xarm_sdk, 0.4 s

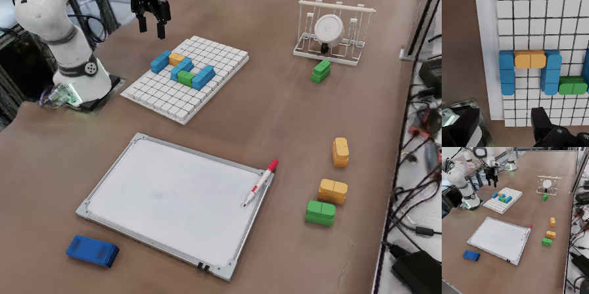R 199 171 163, -4 -27 -96, 98 -19 1, 64. Camera 878 -592 740, -35 54 -77, 90 42 -11
arm.set_servo_cartesian([199.2, 171.4, 163.3, 179.5, 15.7, 79.1])
arm.set_gripper_position(850)

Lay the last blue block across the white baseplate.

arm.set_servo_cartesian([195.4, 172.2, 166.4, 180.1, 15.0, 79.9])
